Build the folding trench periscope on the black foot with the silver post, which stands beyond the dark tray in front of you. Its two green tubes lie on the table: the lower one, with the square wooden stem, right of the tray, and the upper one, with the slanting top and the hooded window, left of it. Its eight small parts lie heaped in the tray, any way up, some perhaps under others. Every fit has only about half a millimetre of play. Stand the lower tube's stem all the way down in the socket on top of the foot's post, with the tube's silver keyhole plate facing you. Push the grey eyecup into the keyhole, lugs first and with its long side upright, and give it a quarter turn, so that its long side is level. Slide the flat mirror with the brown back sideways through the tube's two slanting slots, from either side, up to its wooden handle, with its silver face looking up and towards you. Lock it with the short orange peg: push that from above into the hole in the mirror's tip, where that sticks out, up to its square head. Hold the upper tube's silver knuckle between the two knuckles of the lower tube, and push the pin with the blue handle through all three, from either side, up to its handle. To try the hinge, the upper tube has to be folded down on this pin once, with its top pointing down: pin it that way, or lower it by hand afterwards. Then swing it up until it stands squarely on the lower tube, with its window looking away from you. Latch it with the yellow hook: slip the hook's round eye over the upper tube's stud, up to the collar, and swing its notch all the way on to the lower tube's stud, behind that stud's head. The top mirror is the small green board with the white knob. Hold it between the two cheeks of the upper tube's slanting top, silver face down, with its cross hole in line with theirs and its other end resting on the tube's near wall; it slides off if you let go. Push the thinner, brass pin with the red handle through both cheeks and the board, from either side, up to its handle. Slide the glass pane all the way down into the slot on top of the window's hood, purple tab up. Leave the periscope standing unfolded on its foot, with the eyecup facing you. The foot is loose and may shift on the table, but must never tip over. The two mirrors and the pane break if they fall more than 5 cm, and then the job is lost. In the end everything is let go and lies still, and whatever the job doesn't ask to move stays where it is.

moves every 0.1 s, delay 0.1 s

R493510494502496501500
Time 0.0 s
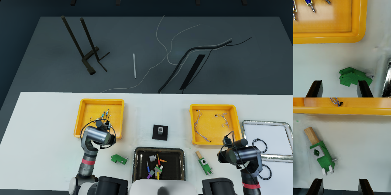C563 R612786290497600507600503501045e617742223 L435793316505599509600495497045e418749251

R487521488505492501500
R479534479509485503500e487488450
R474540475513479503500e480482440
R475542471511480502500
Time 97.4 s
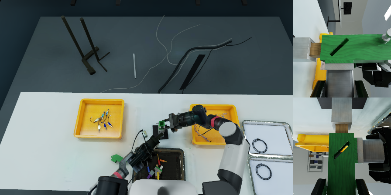C563 R521785342414551495506500400036e597707304 L523796330572506569507400501036e439761243

L498501501498500532490
L498501501498500534490
L498500501498500534490
L498500501498500534490
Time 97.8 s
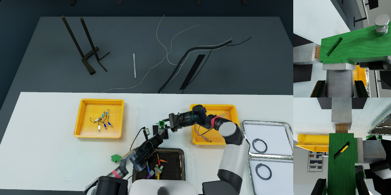C563 R521785342414551495506500400036e597707304 L523797330562539568551414504036e435760245

L498500501498501535490
L498500502498500535490
L498499502498500534490e539505528
L499499502498500532490e541502528
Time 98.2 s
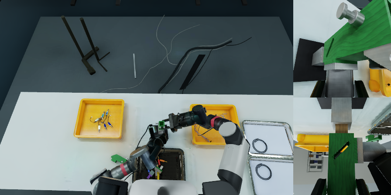C563 R521785342414551495506500400036e597707304 L522797330534567566587450505036e443760256

L499499503499499530490
L499499503499500525490
L499499503499500521490
L499499502500500515490e518492521
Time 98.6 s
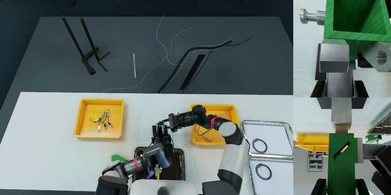C563 R521785342414551495506500400036e597707304 L521797330505577564599488506036e458760266

L500499501501500511490e511492518
L500499501501500505490
hold
hold
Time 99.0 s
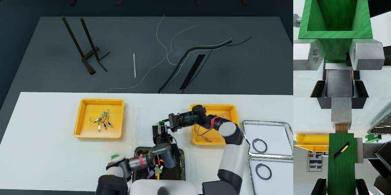C563 R521785342414551494507500400036e597707304 L521797329495577564600501506036e463758271

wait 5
R500500500500500500514 L500499501500500500514
R500500500500500500509 L500499500500500500509
R500500499500500500508 L500499500500500500508
L500501498
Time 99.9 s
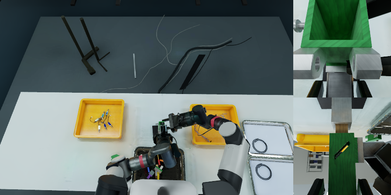C563 R521785342414551494506500400043e598707303 L521797330495576565600500507043e463758271

R513492499500501500500 L501492490
R527483498500502500500 L501483483
R531481476496512501500 L493479481e491500501
R526484451491520502500 L481479482e483500500
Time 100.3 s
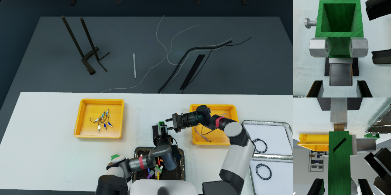C563 R528781340414551498502499400043e605703300 L520792326495577564600500507043e462758271

R520496435485522499500 L474486489
R517506437483522495500 L475494494
R504519438481518491500 L479498497
R496530441478514488500 L485499498
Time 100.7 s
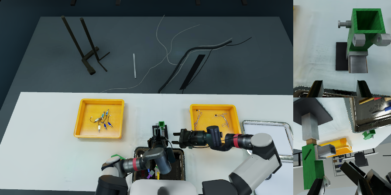C563 R536782316419557513471480406043e623697287 L511787322496576564600500506043e455758270

R483535447477509486483 L493500499e497503491
R475539450477506485483 L497501499e502504490
R471536452479501486489
R472533454479498486500
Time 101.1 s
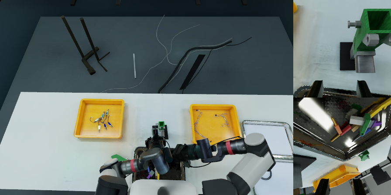C563 R530798295434575502452460422028e619704290 L509787321495576564600501507043e453759267

R475528465485497489500
R478523474490496492500e466522515
R485519485494498496500e484523502 Le503503492
R487513494 Le504504491
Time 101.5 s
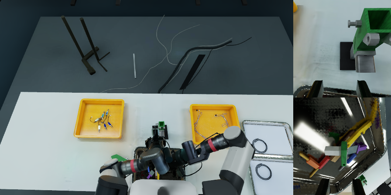C563 R521809281446582484449452429027e604711299 L509787321495576564600501506043e453759267

R494507498
R497501499
hold
hold
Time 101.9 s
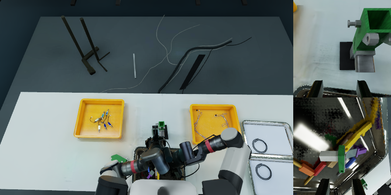C563 R519812280446582483449451429027e602716299 L509787321496577564600500507043e454760265

hold
hold
hold
hold
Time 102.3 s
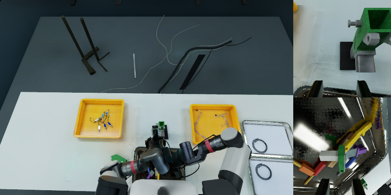C563 R519812280446582483448451429027e602716299 L509787321495577564600500507043e454760265

R496503499
R494507499
R492511497
R491512497e501522489
R491513496e502525487
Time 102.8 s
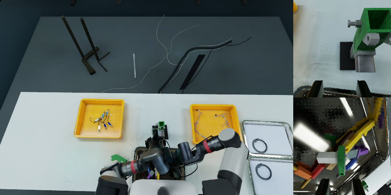C563 R516815280446582483449452429027e600719298 L509787321495577564600500507043e454760265

R491514495
R491514496
R492512496
R495508497e499513492
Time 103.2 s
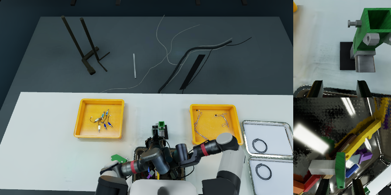C563 R512820279446582483449451429027e599727295 L509787321495577564600500507043e454760265

R496506498e502512491
R498503499500501500473
R500501499500500500473
R500500498500500500486
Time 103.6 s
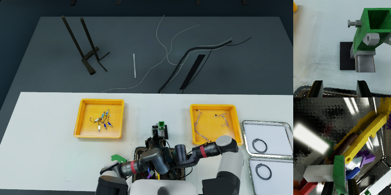C563 R511822279446582483449452429013e599731293 L509787321495577564600500507043e454760265

R501501499500500500489
R501501499500500500489
R501500499500500500489
hold
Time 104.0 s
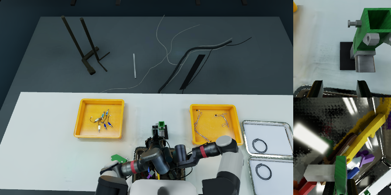C563 R511822278445582483449452429012e599731292 L509787321495577564600500507043e454760265

hold
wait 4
R499485501500501499490 L494510506496504499500
R498470502501502498490 L488520512492507498500
R485474520508511490490 L476517520487511496500
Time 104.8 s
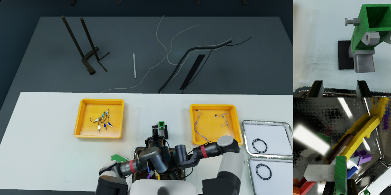C563 R511818278447583484447452430012e599731292 L508789323500579561600499502043e451760265

R486489521508512490490 L483508514490507497500
R475490525511516488490 L479501519491507496500
R478502534515524481490 L484494515488512495500
R466502536519525483490 L477482521490508497500
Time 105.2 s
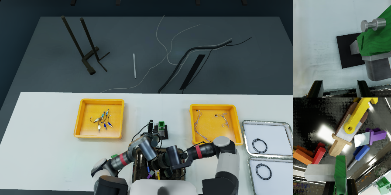C563 R507814289465593507424476440012e591735292 L502793328513588545599492487043e441756268

R477514526514518487490 L488483513494505498500
R480518518510512492490 L491488510497503499500
R492519510505506495490 L495496504
R496516500 L496499503e491492507
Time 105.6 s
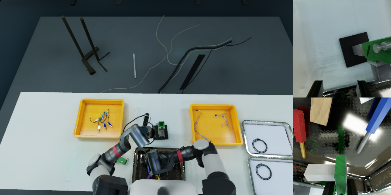C563 R498820300486594531409500459012e570743290 L498787333520591537597487480043e437752274

R500509499 L498501500e492493505
R499503499e498497503 L498501500
Re498496504
hold
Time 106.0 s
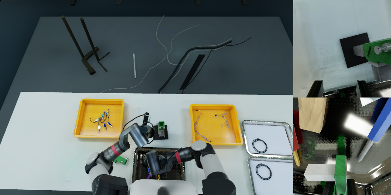C563 R498823300487594531409501459012e568743289 L497787333520591537597487480043e435750276

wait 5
R500501500
R500503500
R500504500
R500504499
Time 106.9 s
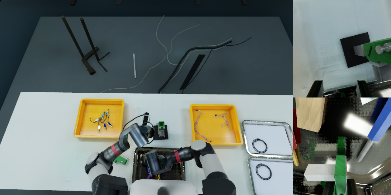C563 R498823300486594531409500459012e568743290 L497787333519591537597488480043e435750276

R500503499
Re497495505
Re497494505
hold
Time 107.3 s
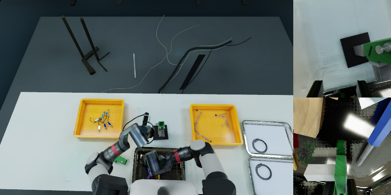C563 R498824300486594531409500459012e567743290 L497787333519591537597488480043e435750276

hold
hold
R500500500500500500514
R499500499500500500509
R499500499500500500507
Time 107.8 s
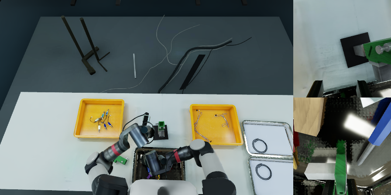C563 R498824300486594531409501459017e567742291 L497787333519591537597488480043e435750276

hold
R504486494498501500500
R508472488497502500500
R519466477485509502500
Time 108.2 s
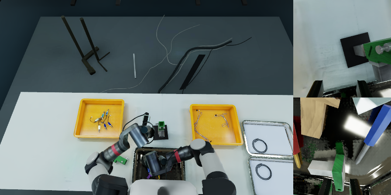C563 R499821298487595530408500460021e569741292 L497787333519591537597488480043e435750276

R531468466473516502500e535479516
R536475462467521499506e535478515
R533479461466522497506
R522492457468521495500
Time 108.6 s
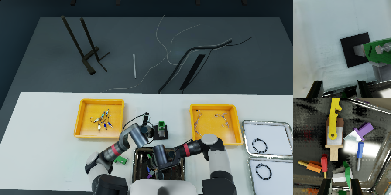C563 R511810282490599493402489485024e579735296 L497787333519591537597488480043e435750276

R512503453470519493500e505502497
R502513459477513493500e493503499
R499519470485508494500
R497518480493504497500
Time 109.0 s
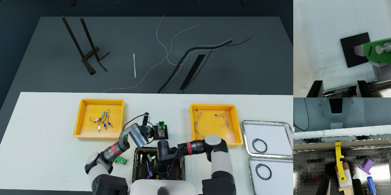C563 R515811265492591459401497512026e583736295 L497787333519591537597488480043e435750276

R499515487
R499508495e496499502
R500503498e498496504
hold
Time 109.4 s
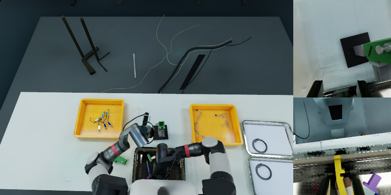C563 R515816260493589455401499514026e580739293 L497787333519591537597488480043e435750276

hold
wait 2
R501504497500496500500
R501508494501491499500
R502512492501491498500
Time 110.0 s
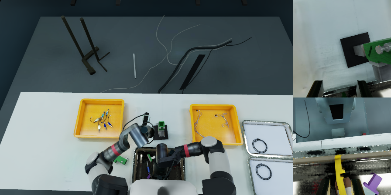C563 R515817260495589455401500510026e579738293 L497787333519591537597488480043e435750276

R502514493501492498500
R502514493501496499500e489500501
R501513492e493501500
R501511495
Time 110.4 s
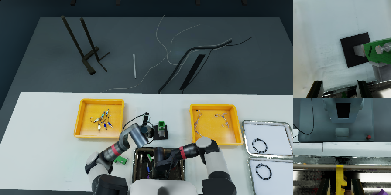C563 R515823257500590456400501502026e574740293 L497787333519591537597488480044e435750276

R500511495
R500508496
R501505497
R500502498500500500474
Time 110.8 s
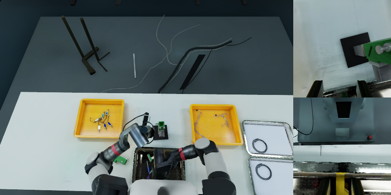C563 R515826255500590456400502502026e573741292 L497787333519591537597488480044e435750276

R500501499500499500474
R500501500500500500486
R500501500500500500490
R500501500500500500490
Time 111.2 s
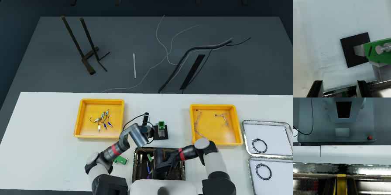C563 R515827255500590456400501502011e574740292 L497787333519591537597488480044e435750276

R500501500500500500490
R501500500
R501500500
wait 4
R501484500
R502468501499501500490
R518471515498505501490
R538484528496509502490
R538504527497509501490
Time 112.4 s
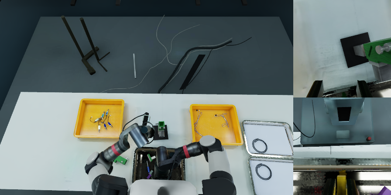C563 R521818258498589454400501506011e580737294 L497787333519591537597488480044e435750276

R525516517498507501490
R511518506498504500490
R504516503
R498508499
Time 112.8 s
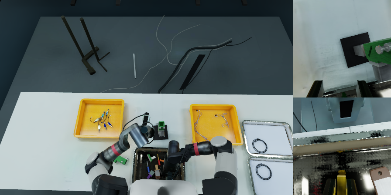C563 R531823264494588452401501514011e591735293 L497787333519591537597488480044e435750276

R498502498
R498499499
R498499499
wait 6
R500503500
R500506500
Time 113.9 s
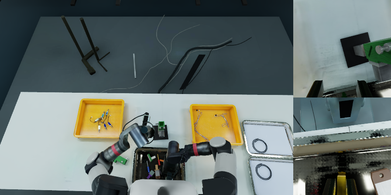C563 R530824264493587452401500514011e590736292 L497787333519591537597488480044e435750276

R501506500
R501505500
R501504500
R501503499
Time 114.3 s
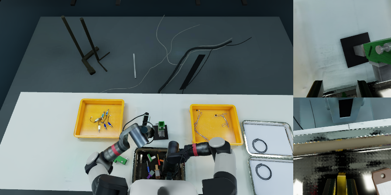C563 R530826264493587452401500515011e590737292 L497787333519591537597488480044e435750276

R501502499
hold
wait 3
R500500500500500500514 L502509502496494493500
R499500500500500500509 L505518503491488486500
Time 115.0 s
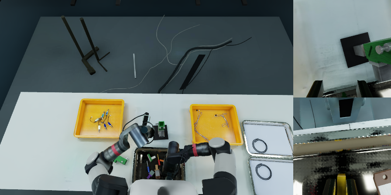C563 R530827264493587452401501514012e590737292 L497788334520591536597486482044e435751275

R499500500500500500507 L506526503483481478500
L507528503478476473500
R498488508500499500500 L506528504473473473500
R497477516500498500500 L507527503470474474500
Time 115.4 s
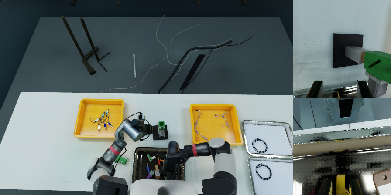C563 R530826264494587451401501514021e588736292 L500798335541589521588455516044e438754270

R481473532501492498500 L507524504471478479500
R468474540502487496500 L506522505472481482500
R457476541502486497510 L507518505477485486500
R462481537501487497510 L506517504481488490500
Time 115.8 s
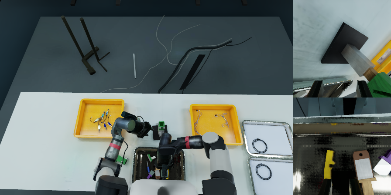C563 R522816276504588452400505500022e577731298 L502808336562579502562450560044e444755273

R469491528500491498506e446481508 L506513503487492493500
R475498519500494498500e454483503 L504510503491495495500
R490506509502497498500 L503504502496498497500
R497509498 L502500501
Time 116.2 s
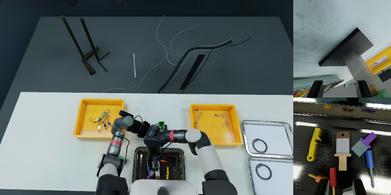C563 R511814286512587453401508488029e558726301 L504813337569573495551457574044e448753278

R502507497 L502499500
R500502498 Le496498501
Le496498501
hold
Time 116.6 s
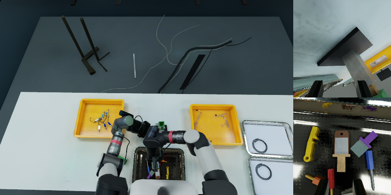C563 R511816286513588454401508488029e557727300 L504813337569572495550457575044e448753278

hold
hold
hold
hold
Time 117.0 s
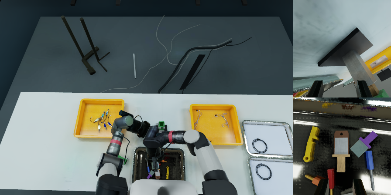C563 R511816286513588454401508488029e557727300 L504813337569572495550456575044e448753278

hold
hold
hold
R501504498500500502500
R502509495501500504500
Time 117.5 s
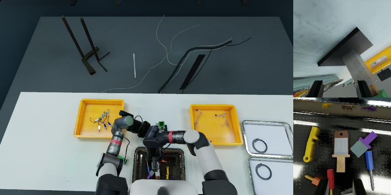C563 R511816285512588454401507488029e557727300 L504813337569572495550456575044e447753278

R505514493501500503500
R506516492501500503500
R504515492e502503499
R504514493e498503498
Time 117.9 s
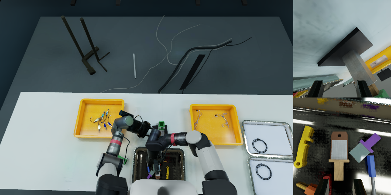C563 R511821282507589455401502488029e560729299 L504813337569572495550456575044e447753278

R503511495
R502510494
R502508496
R501506497
